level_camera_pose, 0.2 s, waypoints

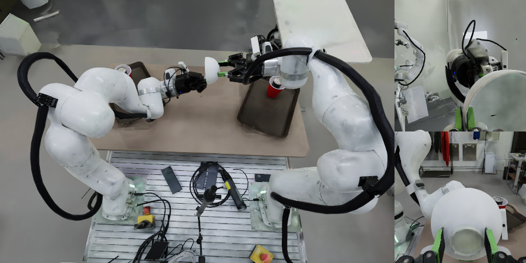R 110 683 623, -98 18 4, 4 0 100, 51. L 73 750 626, 91 -40 -3, -40 -92 2, 4. Camera 1062, 2 90 44, 100 -2 0
R527671406402518504504500600051 L518688406591460497460408502004

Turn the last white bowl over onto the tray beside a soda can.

R526672406402517504504500600050 L518687406591459496459409502000
